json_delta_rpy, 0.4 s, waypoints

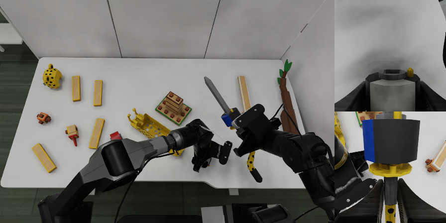R 231 -229 254, 48 21 -85, 59 -79 14, 14. L 202 -152 39, -12 -22 -97, -93 38 3, 52. Camera 4 -2 856, 43 -1 -90, 2 -100 2

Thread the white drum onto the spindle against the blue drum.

{"right": {"position": {"x": -0.2, "y": 0.2, "z": 0.1}, "rotation": {"roll": 0.2, "pitch": 0.1, "yaw": 0.2}, "grip": 0.00}, "left": {"position": {"x": 45.0, "y": 8.8, "z": 28.5}, "rotation": {"roll": -1.1, "pitch": -5.1, "yaw": 6.4}, "grip": 0.11}}
